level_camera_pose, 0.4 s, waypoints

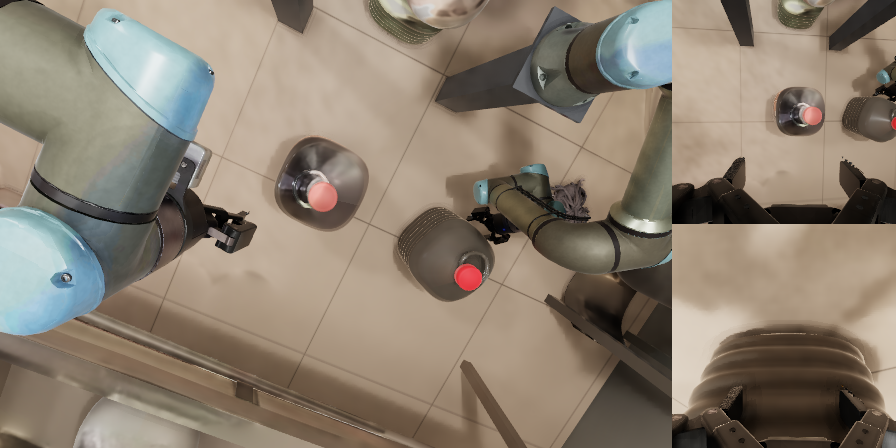R 560 1411 -349, -44 83 -35, 65 2 -76, 88. L -140 543 -96, 10 99 -5, 90 -12 -42, 87. Camera 1531, 4 97 -22, 100 -5 0
R640853163456583465565502424088 L465636226510599495590488458087

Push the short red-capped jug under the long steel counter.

R637850158456582463564500423088
